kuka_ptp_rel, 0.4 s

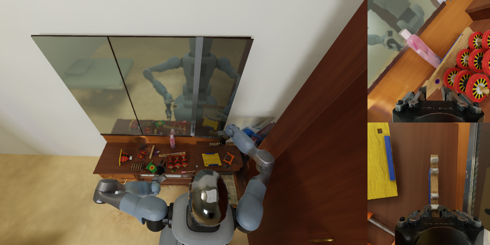R joints 25 56 -69 54 13 -15 -63, 666 -244 131, 17 12 -98, 98 5 18, 14. L joints 1 -21 88 -111 -36 5 -54, 483 280 102, 93 -10 -36, -34 -63 -70, 30. Camera -124 76 1340, 66 2 -75, 3 -100 0

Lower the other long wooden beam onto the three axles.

R: PTP_REL {A1 0.31, A2 0.93, A3 3.38, A4 -3.17, A5 6.82, A6 -0.78, A7 -6.64}
R: GRIP(0.0)
L: PTP_REL {A1 1.25, A2 -1.44, A3 2.16, A4 3.10, A5 11.11, A6 -1.13, A7 -3.52}
L: GRIP(30.2)
